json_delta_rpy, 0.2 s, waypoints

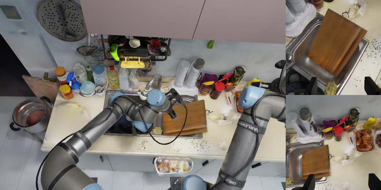R 339 -548 627, 51 -8 -86, -17 -99 0, 82. L 386 -206 322, 24 -41 -88, -86 -51 0, 74. Camera -117 6 1314, 52 -4 -85, -1 -100 4

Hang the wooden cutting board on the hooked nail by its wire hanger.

{"right": {"position": {"x": -0.6, "y": -20.7, "z": -0.7}, "rotation": {"roll": 0.1, "pitch": 0.4, "yaw": -0.1}}, "left": {"position": {"x": 28.8, "y": -117.6, "z": -46.2}, "rotation": {"roll": -0.6, "pitch": -0.3, "yaw": -13.9}, "grip": 0.76}}
